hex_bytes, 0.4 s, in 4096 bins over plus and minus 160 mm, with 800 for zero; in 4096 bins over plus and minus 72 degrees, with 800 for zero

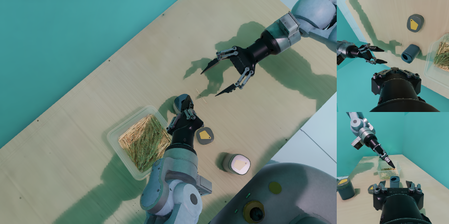R 117 636 201, -80 38 -48, -51 0 86, 73. L 55 614 155, 16 54 83, -72 64 -28, 0. Camera 756, 0 98 19, 100 0 0

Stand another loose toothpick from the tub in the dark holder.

8008008008008008004A380780C7FF7FB806CF3FFF
